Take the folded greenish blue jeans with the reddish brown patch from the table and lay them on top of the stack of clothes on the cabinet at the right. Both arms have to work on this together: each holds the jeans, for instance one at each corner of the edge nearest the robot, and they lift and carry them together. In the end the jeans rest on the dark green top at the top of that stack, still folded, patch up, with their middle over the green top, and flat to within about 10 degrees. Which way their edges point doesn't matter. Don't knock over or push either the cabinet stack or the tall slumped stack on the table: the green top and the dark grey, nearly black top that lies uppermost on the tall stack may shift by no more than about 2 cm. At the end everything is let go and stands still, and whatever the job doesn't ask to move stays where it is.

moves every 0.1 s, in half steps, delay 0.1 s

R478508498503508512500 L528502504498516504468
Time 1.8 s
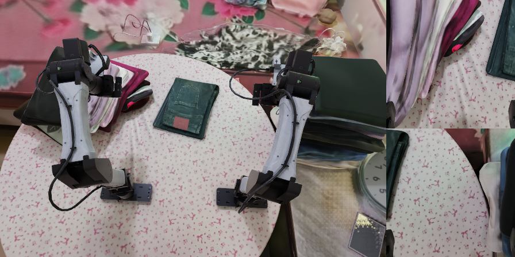C562 R567657362506586551600498491098 L427659373501588547600501495098

R454514498506516524500 L557504507497530510468
R423528494511526541500 L591514511495550516482
R403532496517534555500 L607522511492564523500
R389540497520544569500 L609540513492574529500
R384542504523552578500 L609556513491582533500
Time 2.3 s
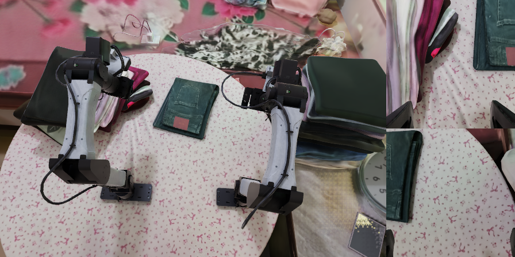C562 R556664360498585553597514481098 L442661375508590544594508468067

R380550510525558586500 L601578514491590535500
R381552516528564592500 L595592514491598537500
R389550521530568596500 L581610513493602537500
R400544528530572598500 L573620514495606537500
R418538533532574596500 L557630513495606535500
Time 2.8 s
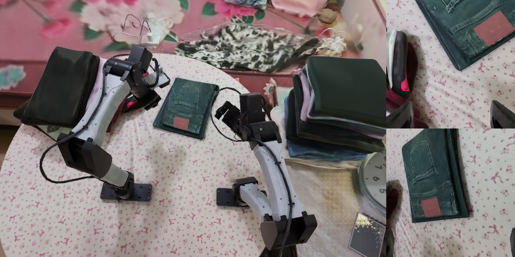C562 R532682355476573563571558460098 L464679376511595529556518420067

R431532538532574594500 L547632514497606532500
R451524538532572590500 L533634513496600530500
R465516539531570586500 L525630512498594526500
R483500538530562576500 L517614511500582522500
R493492535530556570500 L511602509499572518500
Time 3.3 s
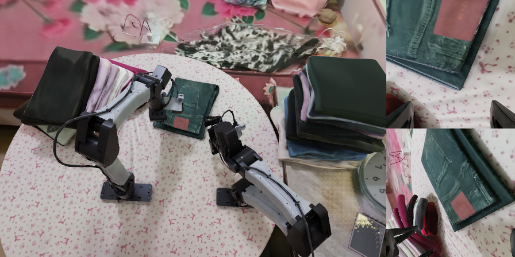C562 R517699355470554579521584450098 L471707376506598516497516401067

R503476532524542550500 L509562507501550512500
R504470524519528533500 L506530503502532506500
R506464520516518521500 L506508501502518502500
R505474512511512513500 L503504494498510502500
R504486506506508505500 L499504488496506502500
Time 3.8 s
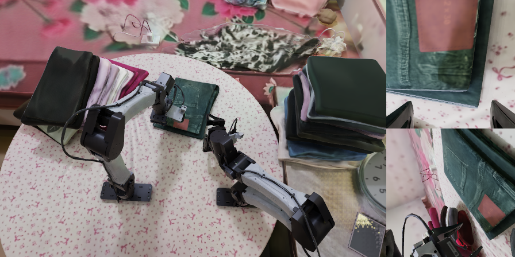C562 R516697359475539589491590458098 L472717379505598518473519406067

R504494504504506504500 L499506486494506502500
R504498502 L499506486494504502500
L499504486
L497504488
L497504492
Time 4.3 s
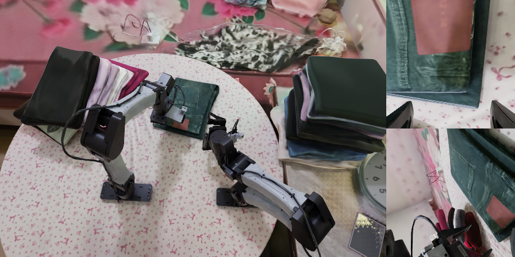C562 R517697359477536590488591460098 L473717378504598517470517406067

L498502496
hold
hold
hold
hold
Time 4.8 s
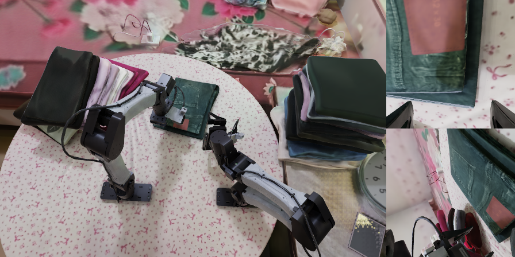C562 R517697359477536590488591460098 L472717377504599516470516406067

R498500498 L500526500
R498500496 L498552498
R496502496 L498564496
R498502496 L500558504
R500504498 L505534516508500495500
R502504498 L508520521510500495500
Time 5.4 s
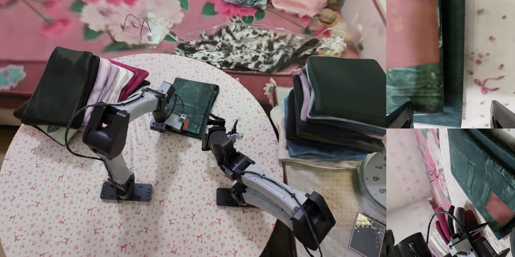C562 R516696359476536590489591461098 L471728374502599512470512405067

R502504500 L510508519510500495460
R502504500 L507504513506500496460
R504504500 L502506504502500498460
R504504500 L498510498498498500471
R502504500 L500510504500500500480
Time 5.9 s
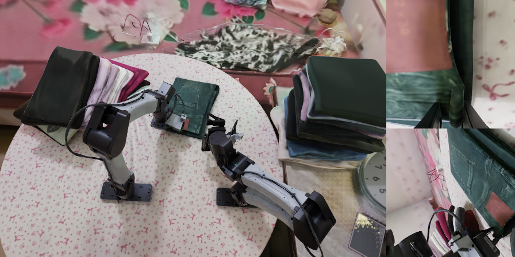C562 R516697358476536590488591461098 L471728375504599514469515406014

L503512512504498500492
L503512512504498500492
L503512512504498500492
L503490514510498497492
L503470514516498495492
L503440518523498492492
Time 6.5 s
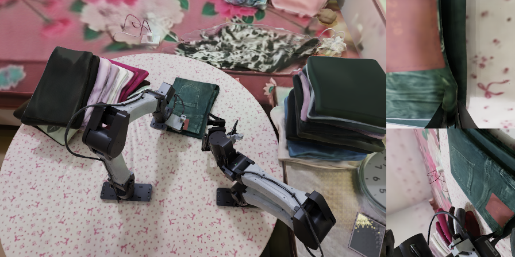C562 R516697359477536590488591461098 L471727374504599514469514406009

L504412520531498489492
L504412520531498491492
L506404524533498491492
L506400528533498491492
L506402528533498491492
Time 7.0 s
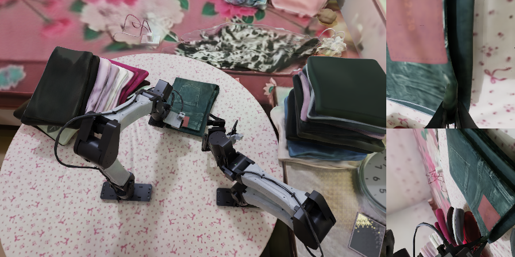C562 R516697358477536590488591460098 L471717376508596525470526408009

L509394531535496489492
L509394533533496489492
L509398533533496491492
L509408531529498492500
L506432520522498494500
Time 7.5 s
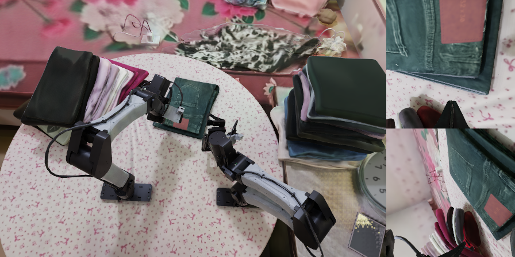C562 R516697358477536590488591460098 L472706379511592537471539413000

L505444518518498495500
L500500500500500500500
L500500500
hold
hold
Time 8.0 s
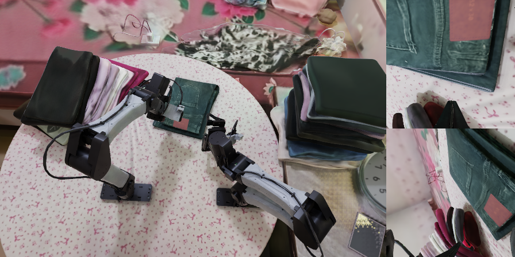C562 R516697358477536590488591460098 L472705380511591539471541413000

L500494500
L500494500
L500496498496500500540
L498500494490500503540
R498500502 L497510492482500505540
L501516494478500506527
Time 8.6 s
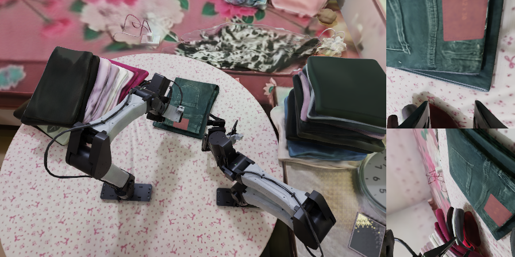C562 R516697358477537590488591460098 L472706378510593536471537412042

R498498502 L502530496476502506520
R498494504500502500500 L501540494474502506507
R498494504 L500544496476500504500
R498492504 L502540500480500504500
R498488504 L502520504488500499500
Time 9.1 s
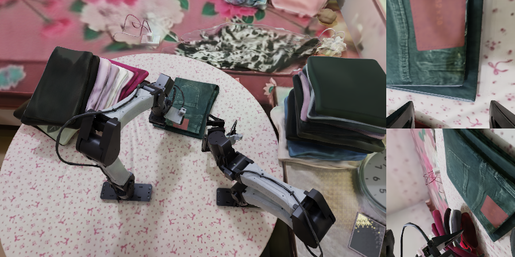C562 R516699359477538590490591459098 L472715377504598520468520407065

R498486504 L505502508
R500490502 L505490510
L505488510
L503490508
L503490508
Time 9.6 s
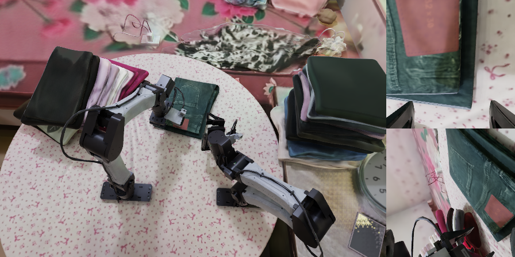C562 R516697359478537590488591460098 L472718377504599516468517407065

L502492506
L502496502
hold
hold
hold
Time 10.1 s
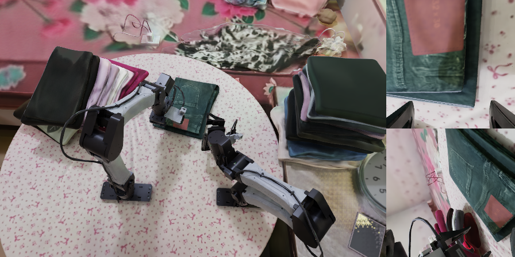C562 R516697359478537590489591460098 L472717377505598516469517407065

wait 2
L500520500
R500500500 L500536498
R500502500 L498546498
R498502498 L498546494500498502500
L498540496
L500532498
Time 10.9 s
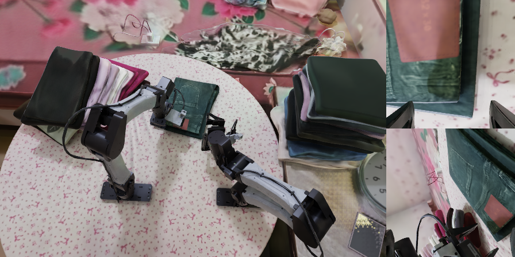C562 R515697359477537590489591460098 L472722377505599516469516407065

L498530496
L498530496
L498528496
R500504500500498500500 L498528496
R500504498 L498528494
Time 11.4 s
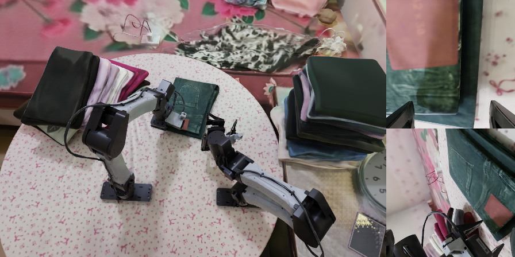C562 R515697359478537590489591460098 L472726377505598517469517407065

R500504498 L498522494500498502460
R500504498 L498518494500498502460
R500506498 L498514494500498502460
R500506498 L498510496502498502474
R498506498 L500510504504498500482
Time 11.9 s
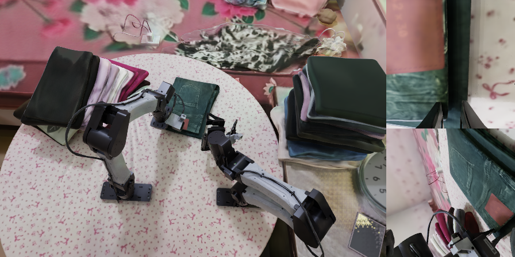C562 R515697359477537590488591460098 L471727375504599513468514406009

R498506498 L503512510506498500492
R498504498 L503512510506496500492
L503512508506496500492
L501512510506496500492
L501512510506496500492
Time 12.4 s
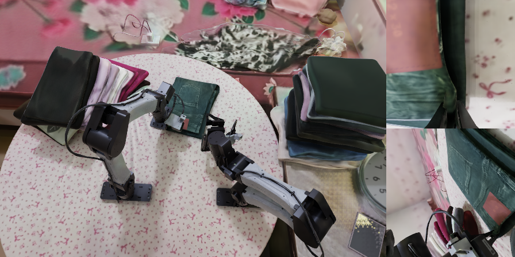C562 R515697358476537590489591460098 L471727375504599514468514406009

L501510510506496500492
L501510510506496500492
L501510510506496500492
L501510510506496500492
L501510510506496500492
L501510510506496500492
L501510510506496500492
L501510510506496500492
L501510510506496500492
L501510510506496500492
L501510510506496500492
L501494510510496497492
L501478510514498497492
L501452514522496494492
L503428516527496492492
L504400522533496491492
L506386526537496489492
L506382530539496489492
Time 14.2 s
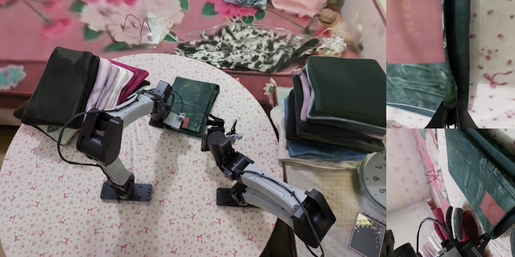C562 R515697358476537590489591460098 L471721376507597522469524408009

L509374533539496489492
L511372537539496489492
L511370541541496489492
L511382541539496489492
L511390539537496489492
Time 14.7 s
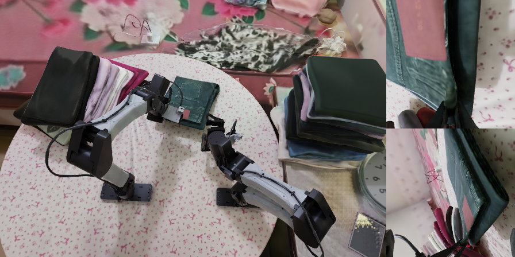C562 R515697358476537590489591460098 L473705379512592538470540413009

L509410533531496491492
L508424527526496494492
L506432526524496494492
L506434524524496494492
L506438524521496492492
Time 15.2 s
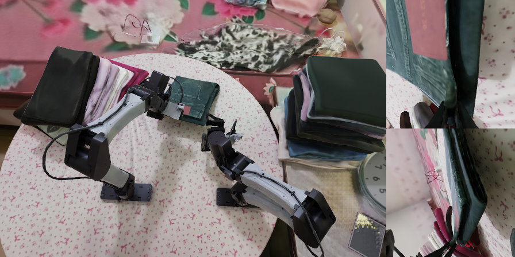C562 R515697358476537590489591460098 L473702381513590541471543415009

L506438524521496492492
L504442522521496492492
L503458516516496495492
L499482508508498499492
hold
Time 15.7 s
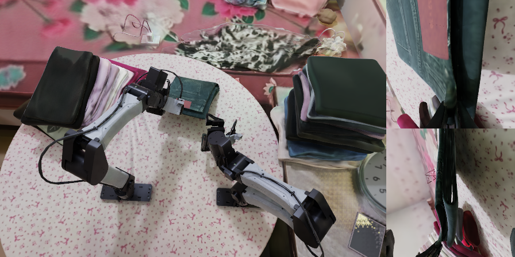C562 R515697358477537590489591460098 L474693384516585550474552419009

L496506500
L496506500
L496506500
L496506500
L498506500
L498506500
L498506500
L498506500
L498506500
R498506524 L498506500
R494510551 L498506500
R486514573 L498506500
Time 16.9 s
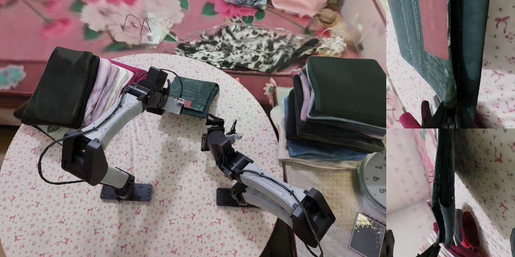C562 R516700361480540589490590458098 L474693384516585550473552419009

R472502577506494505500 L498504500
R465474563513492511500 L498504500
R461456559519490514500
R462452555519492514500
R468464555515494511500
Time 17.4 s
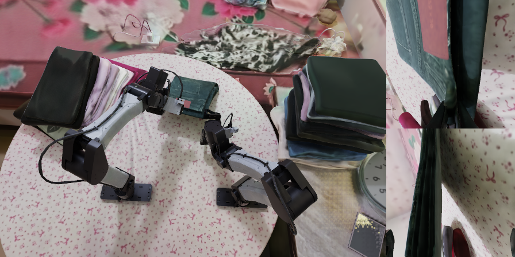C562 R515707371481544588492588454098 L474694384515586550473552419009

R472468546513494509500
R477466536513494509500
R481466532513494509500
R482470530511496507500
R483474532511496507500
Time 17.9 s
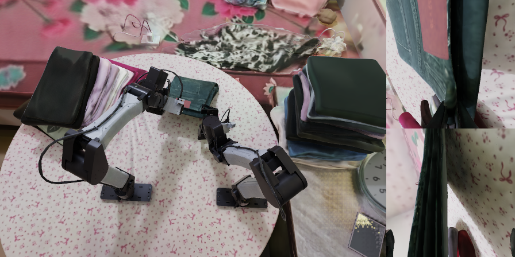C562 R513708377480542588491589456098 L474694384515586550473552419009

R480474530511496507500
R482474530509496507500
R482472530508496505500
R484470525508496505460
R486472519508496505460
